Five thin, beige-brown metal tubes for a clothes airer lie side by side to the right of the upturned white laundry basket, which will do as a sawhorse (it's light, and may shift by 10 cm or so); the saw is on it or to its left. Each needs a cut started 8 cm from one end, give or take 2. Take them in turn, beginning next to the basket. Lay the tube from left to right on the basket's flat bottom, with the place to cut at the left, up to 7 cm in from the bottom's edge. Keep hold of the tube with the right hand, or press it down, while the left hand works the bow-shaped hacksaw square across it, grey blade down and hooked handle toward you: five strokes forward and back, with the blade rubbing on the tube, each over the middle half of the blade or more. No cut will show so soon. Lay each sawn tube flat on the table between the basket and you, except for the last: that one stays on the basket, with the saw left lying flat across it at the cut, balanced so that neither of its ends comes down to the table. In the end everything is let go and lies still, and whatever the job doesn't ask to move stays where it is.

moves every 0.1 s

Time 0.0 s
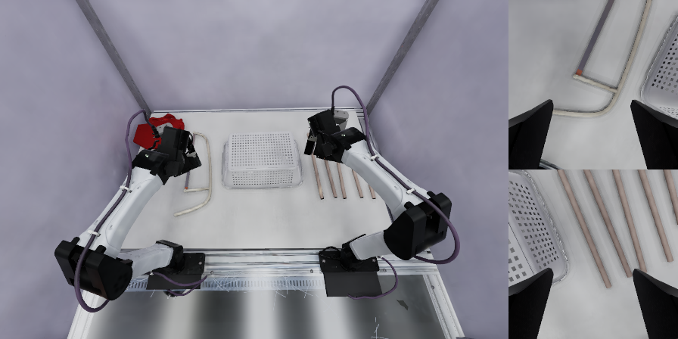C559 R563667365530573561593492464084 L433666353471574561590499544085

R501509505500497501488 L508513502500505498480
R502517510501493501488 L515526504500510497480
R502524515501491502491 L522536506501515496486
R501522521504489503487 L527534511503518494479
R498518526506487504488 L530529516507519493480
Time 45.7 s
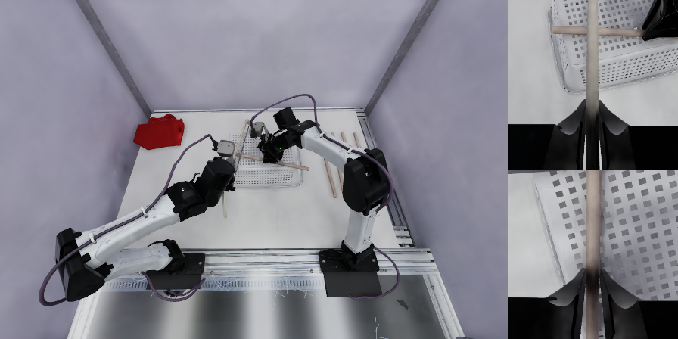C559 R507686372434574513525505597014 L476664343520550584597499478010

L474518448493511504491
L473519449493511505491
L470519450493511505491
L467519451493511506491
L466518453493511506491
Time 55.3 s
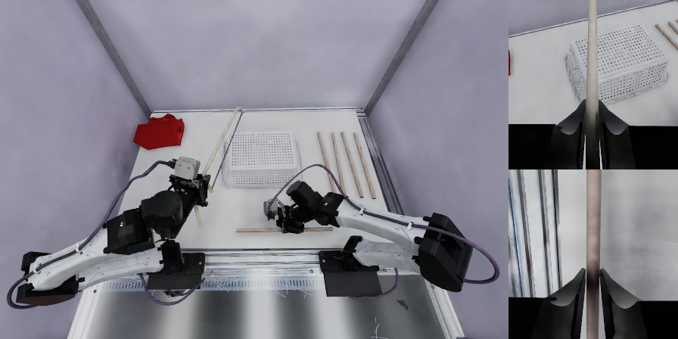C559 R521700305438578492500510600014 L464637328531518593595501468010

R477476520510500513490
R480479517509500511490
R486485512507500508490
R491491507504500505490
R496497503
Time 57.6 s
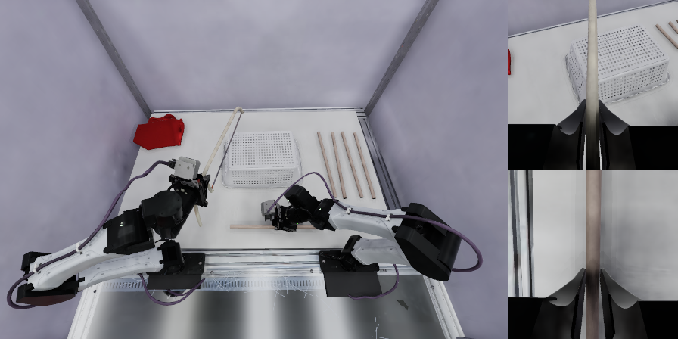C559 R515708310430571499499501600014 L464637328531518593595501468010

R501519500
R502519498
R503519498
R504519498
R504516498499500499522
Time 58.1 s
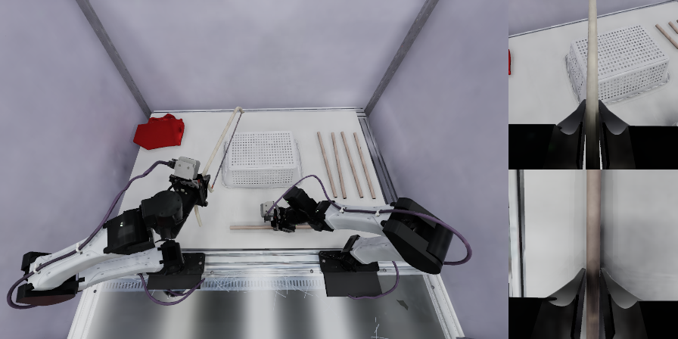C559 R515712311429571499499501600014 L464637328531518593595501468010

R504513497499500499522
R505511497499500499520
R507512495
R509513493497500497500
R510514492497500496500
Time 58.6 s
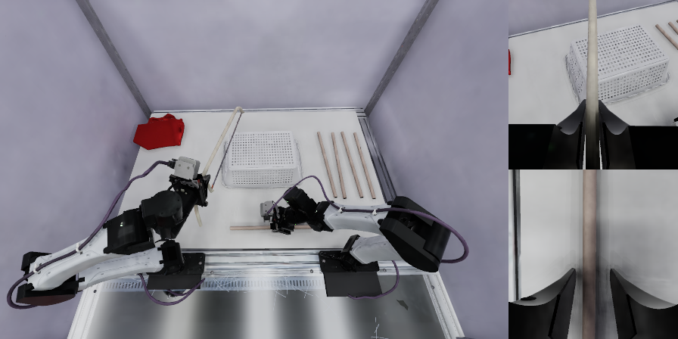C559 R513712312428569500499499600035 L464637328531518593595501468010

R510513493497500496500
R507494495498500497500
R508480495498500496500
R508465495498502496500
R503451499499504498500
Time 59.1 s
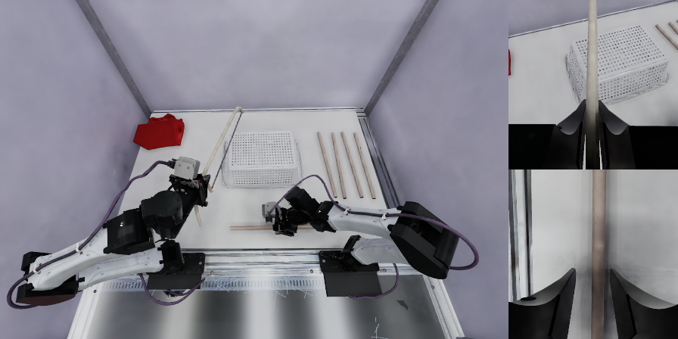C559 R516708310429571499499501600035 L464637328531518593595501468010

R502445505500510499500
R508449507499516498500
R520459512497520496500
R527464517497522496500
R534473524497523497500
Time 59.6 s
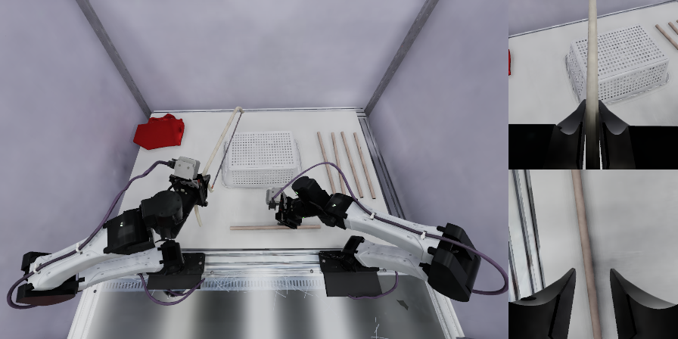C559 R519692314429570511516500599035 L464637328531518593595501468010

R538480529498523497500
R539486530499522498500
R537488531500521498500
R535488532501520499500
R534488532502519500500
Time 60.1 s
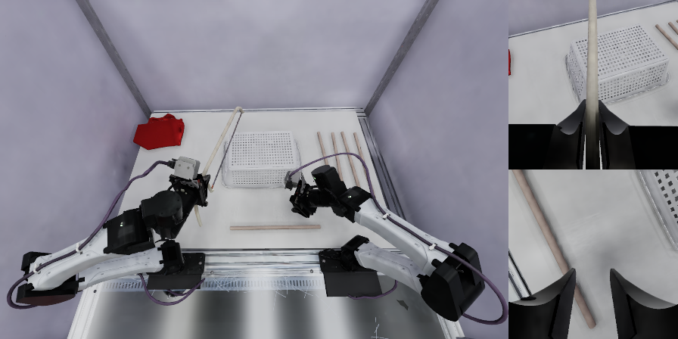C559 R534691326438573529545503589035 L464637328531518593595501468010

R534487533503518500500
R533486533503517501500
R532485533504517501500
R531485533503516501500
R530487535503516501500
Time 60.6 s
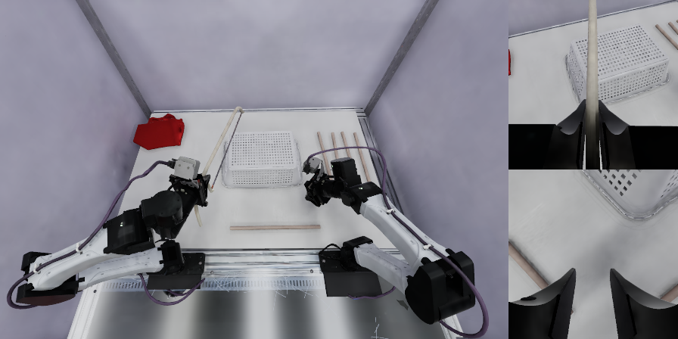C559 R549691337448574544567503574035 L464637328531518593595501468010

R530487537504516501500
R528487540505516500500
R526486544506516500500
R525487549507517500500
R527488552507519500500
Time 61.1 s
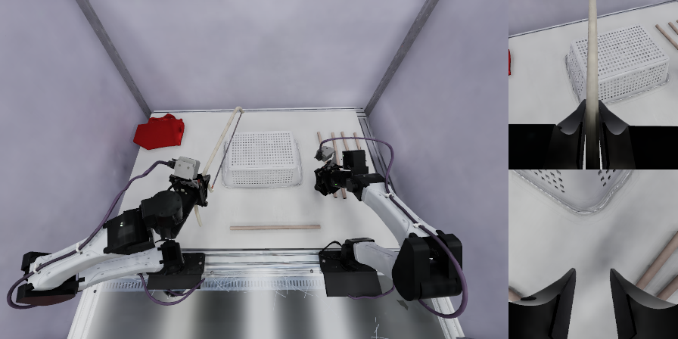C559 R561693348459575551581505558035 L464637328531518593595501468010

R526490554507521500495
R525490555508522499500
R524490557508523499500
R525490558508523499500
R526490560508524499500
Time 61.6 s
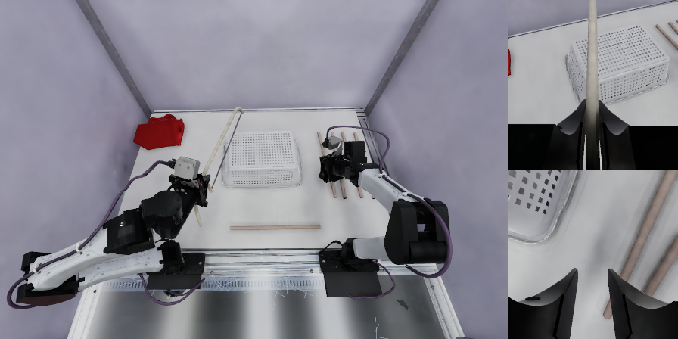C559 R569698363472576559592504538030 L464637328531518593595501468010

R526489557509523499500
R520486546508518499500
R518485540508516498500
R516484537508515498500
R515485536507514499500
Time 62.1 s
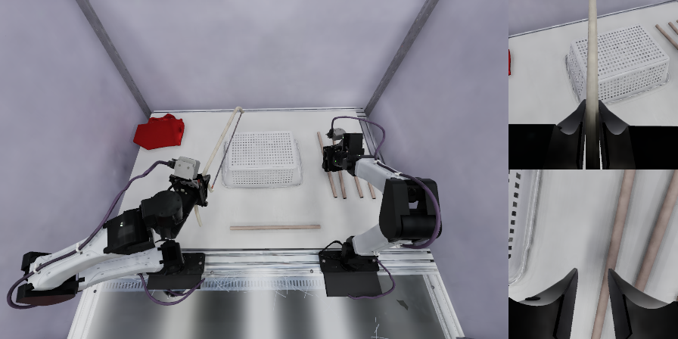C559 R574700375484576564598503521030 L464637328531518593595501468010

R514487532507513499500
R513486529506511499500
R511484524507509499500
R510483523507508499500
R509483522507507499500
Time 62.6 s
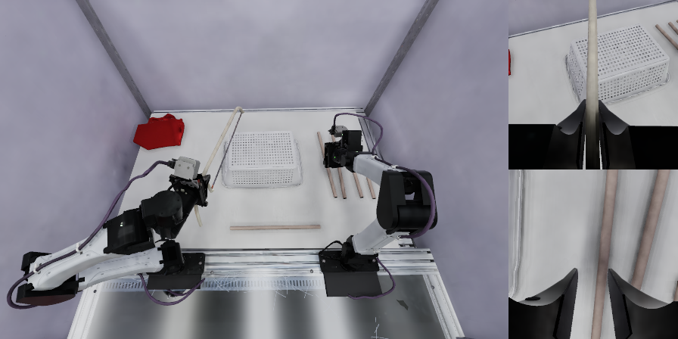C559 R577701379489575565599502514030 L464637328531518593595501468010

R510484523506507499500
R510485523506508499500
R510485522506508499500
R508484519506507498500
R507483518506505498500
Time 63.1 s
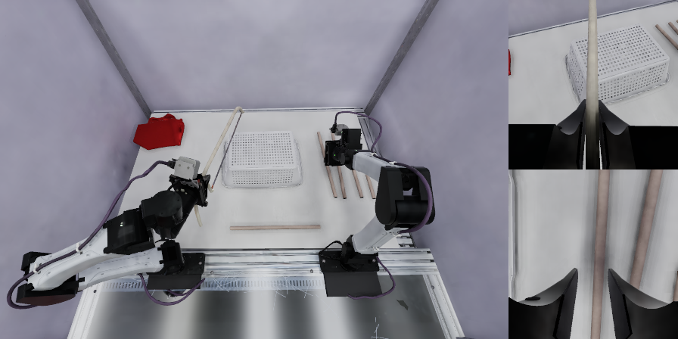C559 R578702382492575565600502509030 L464637328531518593595501468010

R506483516506504499500
R505483516506504499500
R505483515506503499500
R505483515506503499500
R504485513505503499500
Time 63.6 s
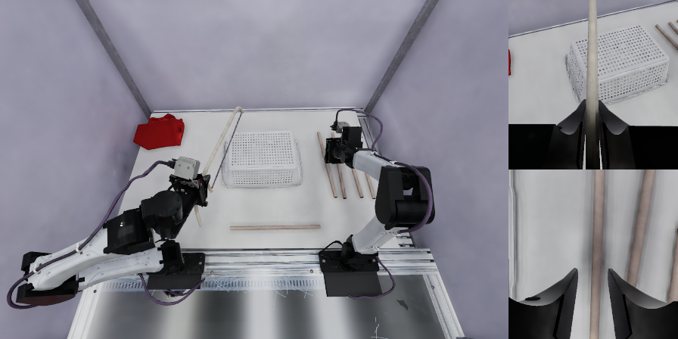C559 R578700384493574567600502508030 L464637328531518593595501468010

R503491508503502499500
R502496503
hold
hold
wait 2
R500514501
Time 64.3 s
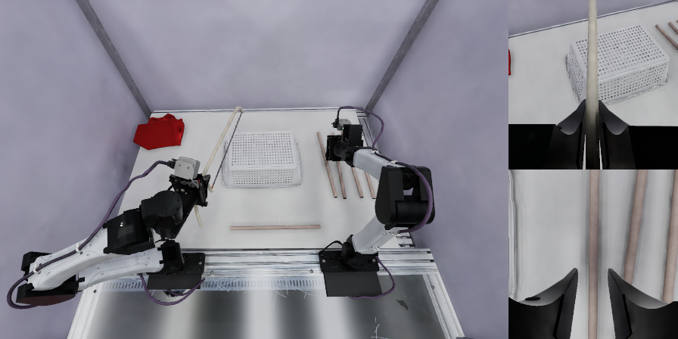C559 R579698386495572569600501506030 L464637328531518593595501468010

R500529502500501500500
R500537501
R500540497
R500533493
R500523496
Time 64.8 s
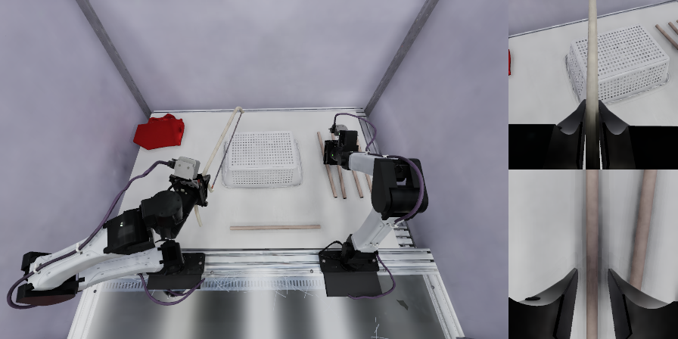C559 R580707387496572569600501505030 L464637328531518593595501468010

R500519496
R499519495
R499521492
R500522491
R500521490498500500494
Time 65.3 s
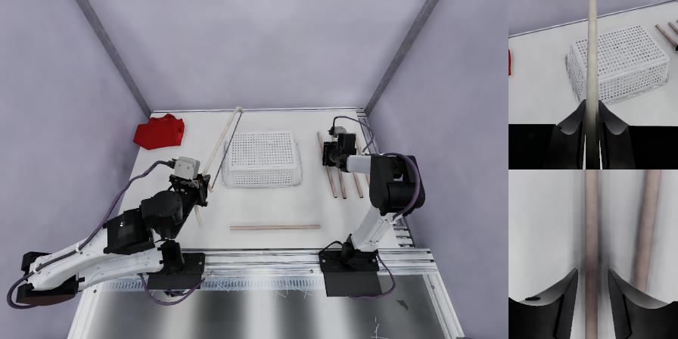C559 R580711389496570571600500505029 L464637328531518593595501468010

R499521490498500500494
R499518490497500500471
R500515490497500500475
R499516488496500501486
R499516487496499501487
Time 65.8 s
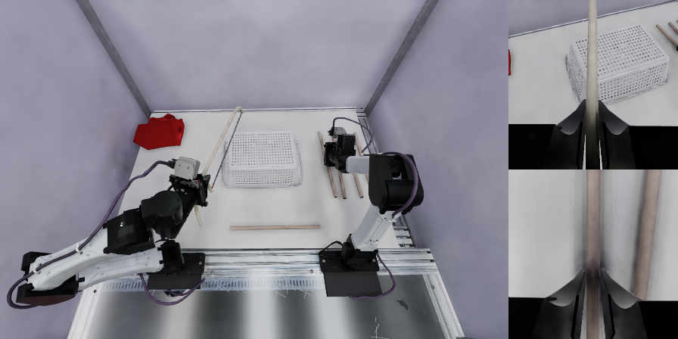C559 R580712390497569572600500504014 L464637328531518593595501468010

R499516487496499501487
R499516487495499500486
R499493487495500500490
R499471487494500500490
R499449486494494500490
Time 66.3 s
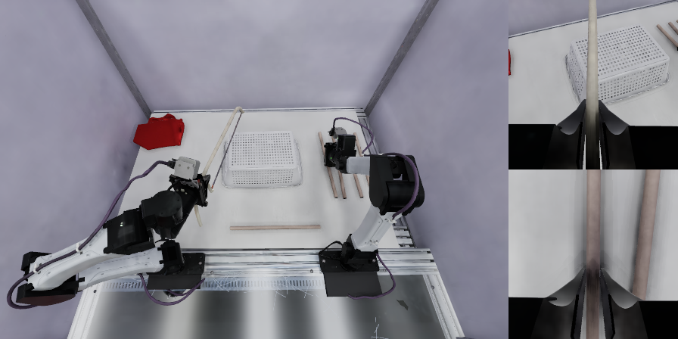C559 R580712389497569572600500504014 L464637328531518593595501468010

R498429490496489500490
R498415497500481500490
R496410499502475500490
R485416494500470500490
R474423488499467500490
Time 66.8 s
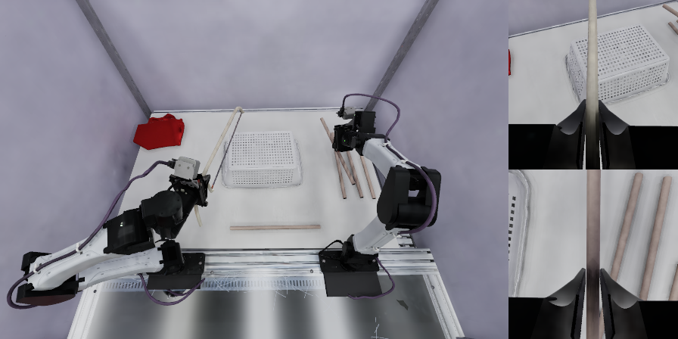C559 R582684390485571569598500521014 L464637328531518593595501468010

R459443482498468500490
R450460478498470500490
R444472477499472501490
R440477480500473501490
R443475485503475502490
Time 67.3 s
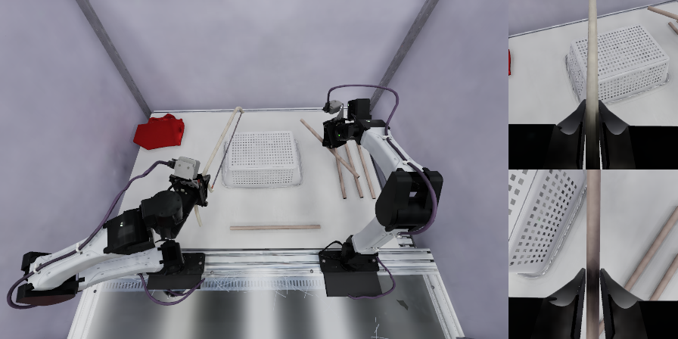C559 R566676385466575557587503549014 L464637328531518593595501468010

R445475489505477502490
R445477490505477502490
R444479490505477502490
R444481491505477502490
R444484491504477502490
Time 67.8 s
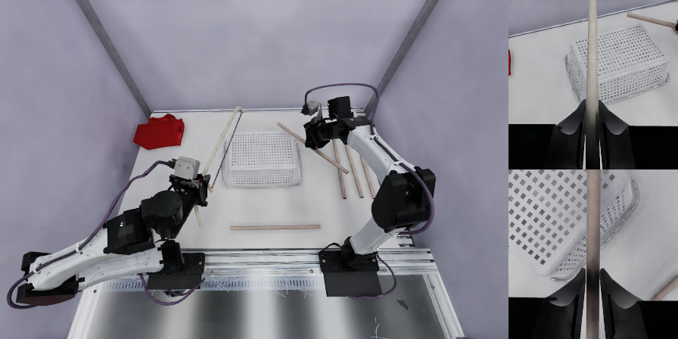C559 R547674382453574549574502568014 L464637328531518593595501468010

R445487490502477502490
R445487490502477502490
R445486489502477503490
R445485488503476503490
R445485487502476503490
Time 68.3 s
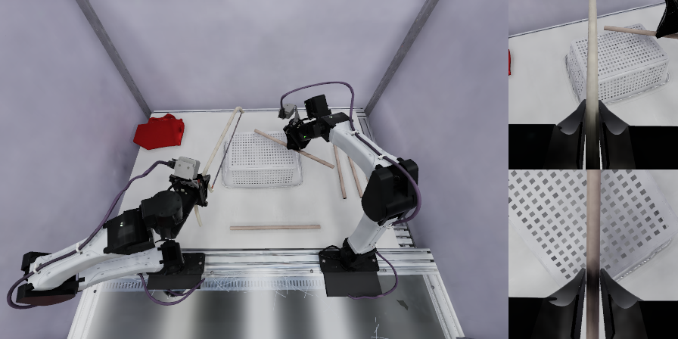C559 R529674381444574536556502583014 L464637328531518593595501468010

R445485487502476503490
R445486486502477503490
R446488484502477503490
R450497484501478503490
R455504485501480504490
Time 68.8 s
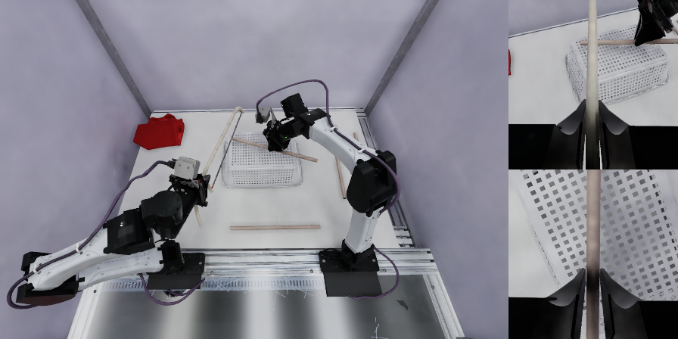C559 R510676378437574523536502593014 L464637328531518593595501468010

R461509486501483504490
R470504489501486504490
R478502493503489505490
R483501496504492505490
R486501497504493505490
